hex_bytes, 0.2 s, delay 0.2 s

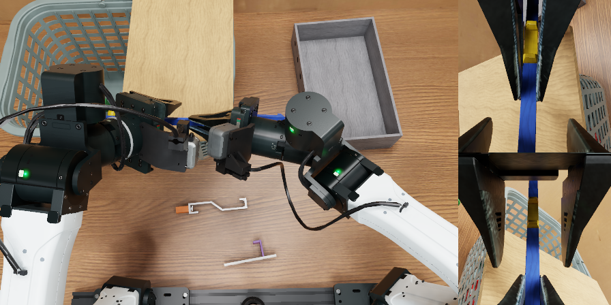R -71 551 248, -96 10 27, 14 -67 73, 10. L -108 548 251, 50 68 53, -14 67 -73, 51. Camera 895, -3 94 34, 100 4 0

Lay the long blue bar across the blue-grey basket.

800800800800800800FFF800800800800800800831
